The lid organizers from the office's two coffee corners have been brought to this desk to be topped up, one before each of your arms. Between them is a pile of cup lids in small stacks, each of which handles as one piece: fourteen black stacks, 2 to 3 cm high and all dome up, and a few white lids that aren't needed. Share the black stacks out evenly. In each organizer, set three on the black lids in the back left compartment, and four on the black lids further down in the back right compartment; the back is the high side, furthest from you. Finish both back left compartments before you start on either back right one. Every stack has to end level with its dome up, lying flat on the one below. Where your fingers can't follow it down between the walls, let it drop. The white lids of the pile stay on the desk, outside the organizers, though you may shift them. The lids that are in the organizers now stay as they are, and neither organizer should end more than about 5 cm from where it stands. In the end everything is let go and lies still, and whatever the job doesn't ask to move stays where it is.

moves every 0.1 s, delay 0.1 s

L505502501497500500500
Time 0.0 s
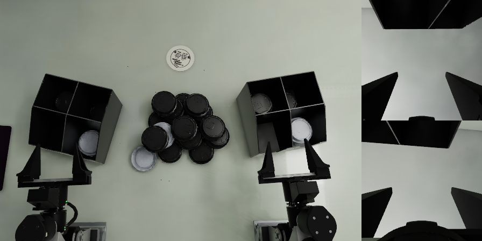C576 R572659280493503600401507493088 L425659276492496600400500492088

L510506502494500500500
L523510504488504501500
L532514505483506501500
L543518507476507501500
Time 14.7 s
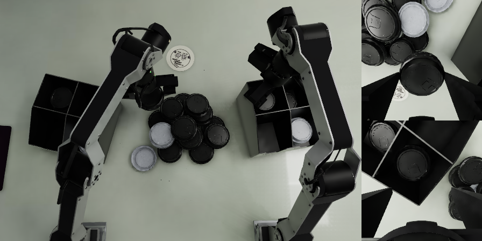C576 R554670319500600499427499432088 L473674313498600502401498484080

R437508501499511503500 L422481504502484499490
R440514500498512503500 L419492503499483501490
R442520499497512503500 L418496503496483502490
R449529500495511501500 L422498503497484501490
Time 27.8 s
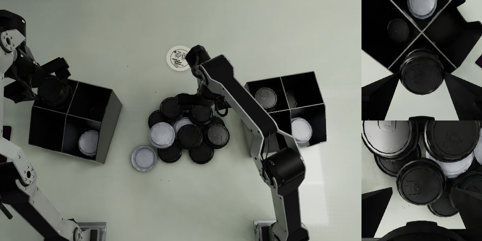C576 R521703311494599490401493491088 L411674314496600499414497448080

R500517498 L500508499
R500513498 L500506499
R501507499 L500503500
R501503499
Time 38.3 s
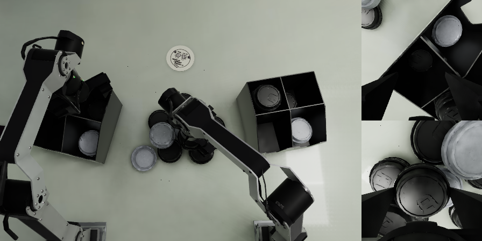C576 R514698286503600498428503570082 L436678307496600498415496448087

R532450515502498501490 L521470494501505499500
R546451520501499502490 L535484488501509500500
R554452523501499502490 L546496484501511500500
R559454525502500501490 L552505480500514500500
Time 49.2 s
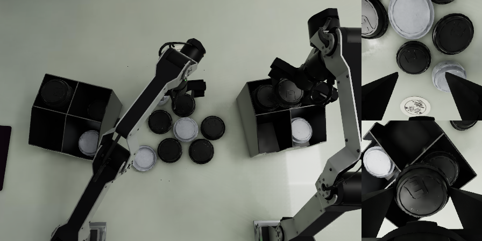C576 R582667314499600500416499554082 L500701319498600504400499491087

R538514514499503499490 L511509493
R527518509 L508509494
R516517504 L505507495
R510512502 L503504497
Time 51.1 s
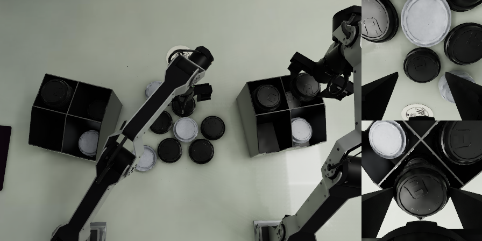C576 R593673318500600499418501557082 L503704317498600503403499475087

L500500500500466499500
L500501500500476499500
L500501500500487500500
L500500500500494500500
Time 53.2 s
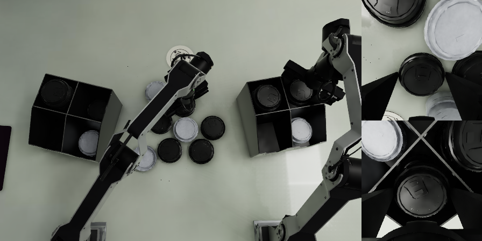C576 R593684319500600499417501556082 L504713316496600499419497442087

R500499500500500500507 L500499500500500500484
R500492500500500499505 L500493500500500500490
R500485500 L500486500500500500491
R497472500 L500474501502500499491
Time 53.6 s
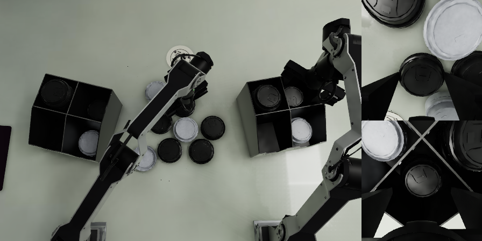C576 R593682318501600499417501556088 L503711316496600498419496442081

R494463500501501500500 L499466501504500497490
R475467495501502500500 L489457500503501498490
R457476490 L479449499
R437488483500500500500 L464449499500500500490
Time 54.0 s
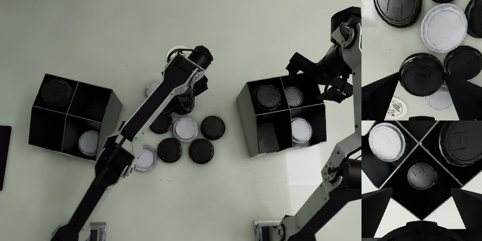C576 R588671316501600500420501560088 L501698315498600501418498443081

R429495479500500500500 L454451499499500501490
R426499477500500500500 L447453498
R426500477500500500500 L446454498500500500490
R426501477500499500500 L444455498503500499490
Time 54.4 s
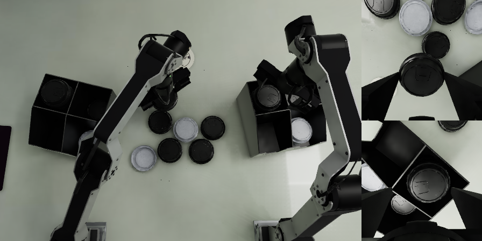C576 R564670308501600499425501566088 L484682313496600499416496446081

R426502477500499500500 L443456497505499498490
R433517478500499500500 L440462496504499498490
R440532480500499500500 L436468496503499499490
R457548483499500500500 L436478496
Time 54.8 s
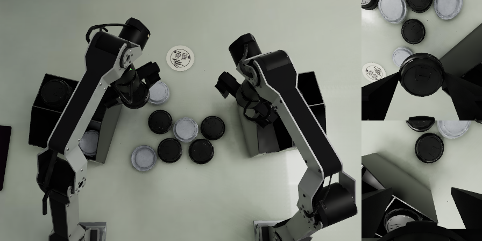C576 R540675300500600501427499569088 L464670311498600502414499449081

R471557486 L437484495501498501490
R485557489497500499500 L444489495499498501490
R493553491497501499500 L449492496497498501490
R496542493497501499500 L461502497497498501490
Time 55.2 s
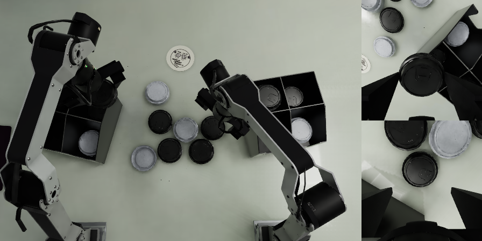C576 R533695298500600502428499569088 L444666309497600501414498450081

R498534494497501499500 L470509498498497500490
R498522496 L482511498
R498516496 L489509498
R497508497 L495504499
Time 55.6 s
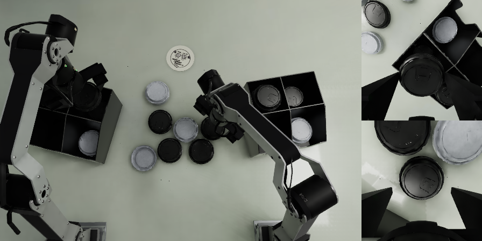C576 R533704297500600500429500570088 L436669308497600499415497448081

R497504498 L498501499
R497502498
R497502498
R497502498
R497502498
R498501499
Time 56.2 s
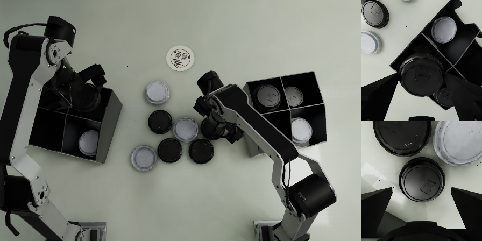C576 R533705297501600499429501570088 L436669308497600499415497447081

hold
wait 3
R500505499 L500508500
R500510499 L500516500
R500514499 L500524499
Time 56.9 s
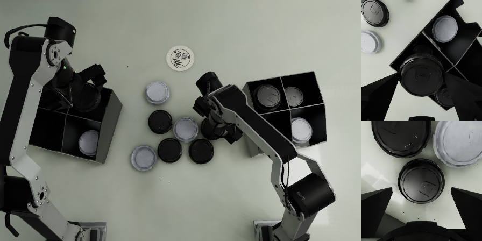C576 R532706297500600500428500570088 L436672308497600500415497447081

R500517499 L500527498
R500516499 L500525497
R501514498 L500522497
R501510498 L499515498
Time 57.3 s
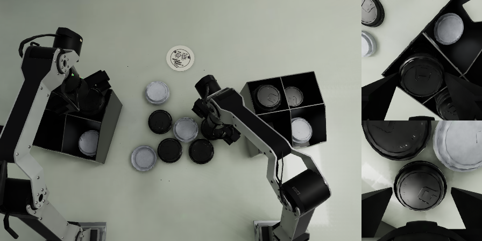C576 R532711297501600500428501570088 L436681308497600499415497447081

R501507499 L499510498
R500504500 L500505499
R500502499
hold
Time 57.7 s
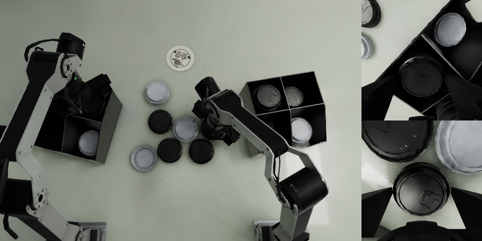C576 R532713297501600499429501570088 L436684308497600499415497447081

hold
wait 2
R501500500500500500484 L500500500501500500514
R501499500500500500484 L500499500501500500508
R500492501501500500490 L500494500500500500506
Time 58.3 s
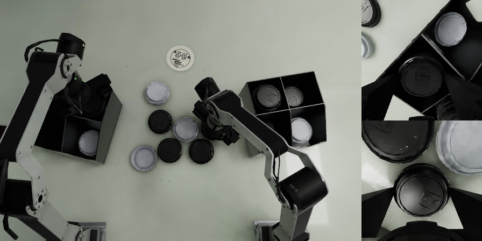C576 R532713296501600499428501570082 L436684308497600500415497447086

R500485501500500500490 L500489500
R500470500500500500490 L501478501
R499459502 L501471501
R500445504502499501490 L511467501
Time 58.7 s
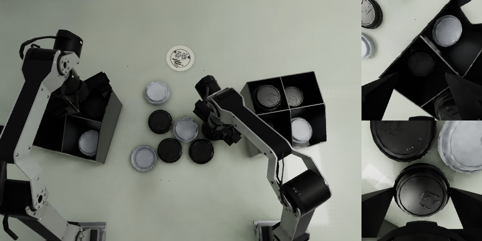C576 R533703295502600497429504570082 L436675307497600498415496447087

R500437505502498501490 L520467500
R507430508503497502490 L538482497501500500500
R513427510503496502490 L550497495
R529434514503497501490 L557509491499502501500
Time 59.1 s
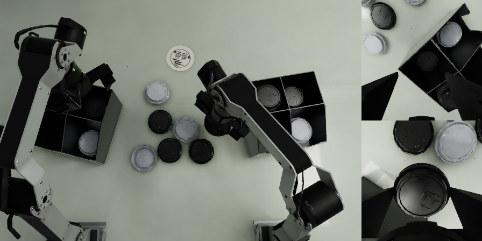C576 R536679297502600497424503565082 L448669306497600500417497444087

R541443518503498501490 L558513490
R557466522502499501490 L555521491500502500500
R568484524501499501490 L552528491
R575496523500501500490 L543538490499501501500
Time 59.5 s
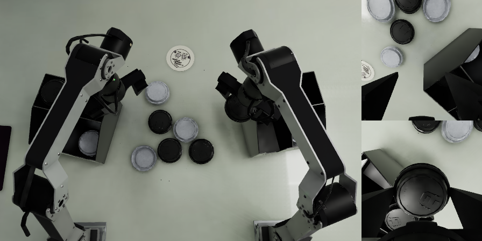C576 R551667304501600500419500559082 L465675305498600501418499443087

R577500523499501500490 L537545490
R573500521 L531547491498501502500
R570501520499502500490 L527546491
R561503517 L523541492498500501500
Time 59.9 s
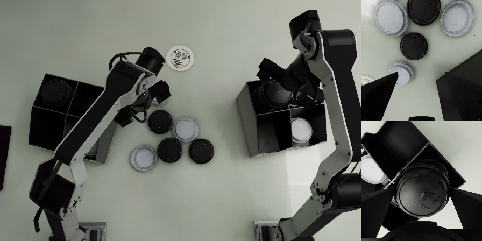C576 R576667313501600500417501556082 L478690303498600501418499442087

R555506515499501500490 L519538493
R540513510 L513531495
R529518507 L509526495
R516516503 L505518496
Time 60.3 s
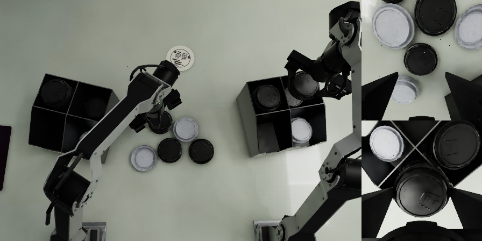C576 R591670318501600500417501556082 L483701302497600500419498442087

R509513500 L503512498
R505507499 L502507499
R504503499 L501504499
R503500500 L500503499
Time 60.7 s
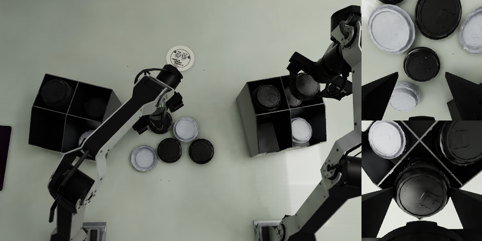C576 R593673319501600499418501557082 L484704302497600500418497442087

R503500500 L500502499
R503500500
R503500499
R502500499
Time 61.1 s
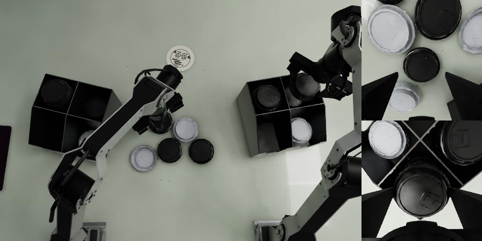C576 R593673318501600499418501557082 L484704302497600499418497442087

hold
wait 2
R501509500 L500508500
R500518500 L500515500
R500524499 L499519499
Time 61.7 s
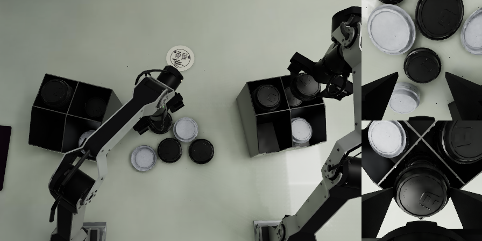C576 R594676319501600500418501557082 L485706302497600500418498442087

R499524498 L499520498
R499518498 L499516499
R499512498 L499512499
R499505499 L499506499
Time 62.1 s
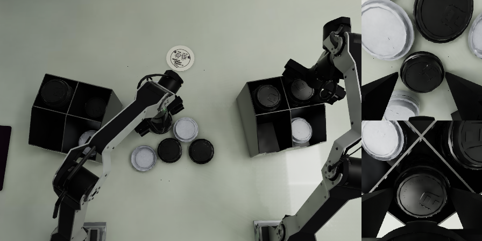C576 R593684319501600499418502557082 L484712302497600499418497442087

L500502500
hold
hold
hold
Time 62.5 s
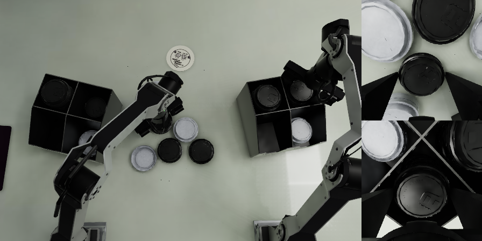C576 R593684318501600499418501557082 L484713301497600499418497442087

hold
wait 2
R500499500500500500514 L500500500500500500484
R500499500500500500507 L500499500500500500484
R500492500500499500505 L500494500500500500490
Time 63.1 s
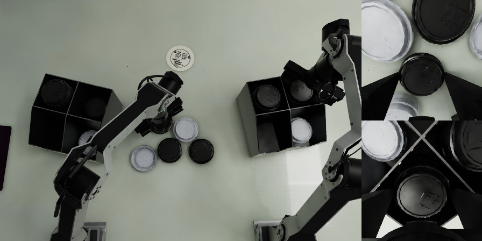C576 R593684318501600499418501557087 L484713301497600499419497442081

R500485500 L500489500500500500491
R497471499501498500500 L500478501500500500491
R493462497501497500500 L500468502
R474469487501494500500 L497458504
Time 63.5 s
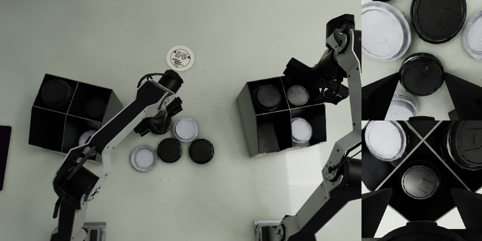C576 R593676317501600498417502556088 L484708300495600497419495442081

R455479479502491500500 L494452505
R438490469500487500500 L485448506502501498490
R432495466500486500500 L478447509503501498490
R430497464500485500500 L471447510
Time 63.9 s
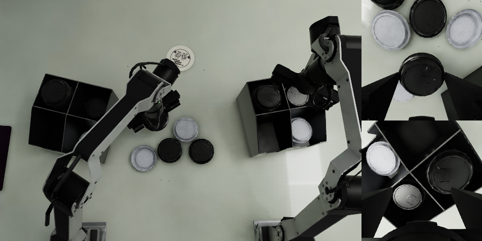C576 R575671308501600499411501546088 L479691301496600497417495444081

R430497463500484500500 L470448510502500499490
R430499463501483500500 L466452510
R430502463501483500500 L463455511502500499490
R435518465500483500500 L454466511502500499490
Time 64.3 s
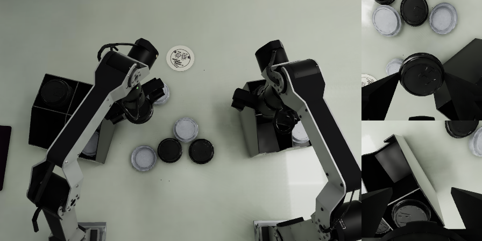C576 R551671295501600500404501529088 L468674302496600497416495446081

R440533467500483500500 L448475512
R451546470499484500500 L445483511501498499490
R459551473498485499500 L446487511
R468548477498489499500 L451491509501498500490
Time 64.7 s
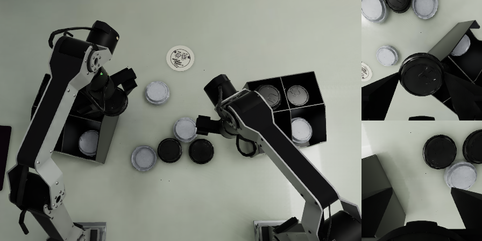C576 R531685286499600502401499510088 L451667306497600498414496449080

R472545479498491498500 L456495508
R480537484498493498500 L467502505
R485531487498494499500 L475508503
R492522492499497499500 L484509501
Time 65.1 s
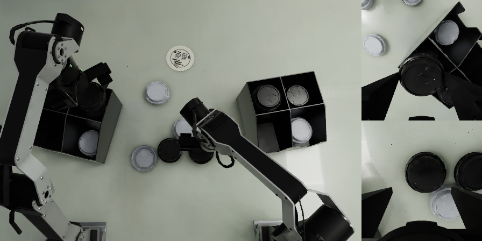C576 R523700281500600501400500501088 L438668308497600499415497447080

R495515494 L490507500
R497508496 L494503500
R499504498 L496500500
R500502499 L497499500
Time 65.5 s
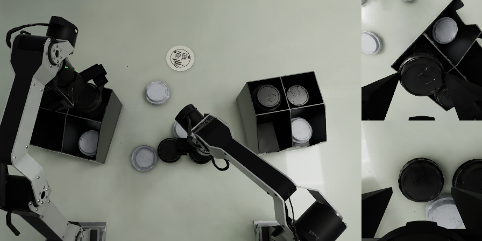C576 R522702280500600501400500500088 L437670308497600499415497447080

R500502499 L498499500
R500502499 L498499500
R500502499 L498499500
L498499500
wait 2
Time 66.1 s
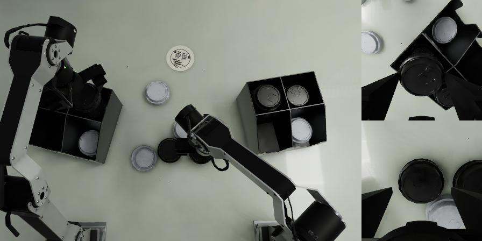C576 R522703280500600500400500500088 L436669308497600499415497447080

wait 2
R500505500 L500508500
R500510500 L500516500
R500514499 L500524499
R501516499 L500527498
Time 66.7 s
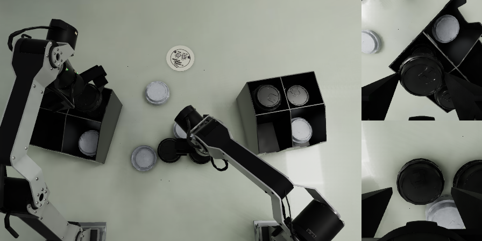C576 R521706280500600501400500500088 L436675308497600500415497447080

R501516499 L500525497
R501514499 L500522497
R501510499 L500515498
R501507499 L500511498
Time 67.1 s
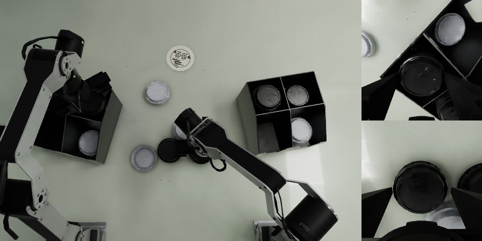C576 R521710280500600501400500500088 L436682308497600499415497447080

R501504499 L500505499
R500501500 L500502499
hold
hold
